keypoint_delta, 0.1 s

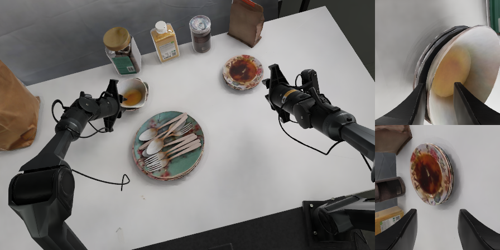R 148 703 438, -25 66 70, 23 75 -62, 40. L -314 769 460, 19 80 57, 24 -60 76, 25. Camera 838, -11 90 43, 99 12 0

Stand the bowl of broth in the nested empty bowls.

R500500500499496503501503498 L496471486502497503500502496
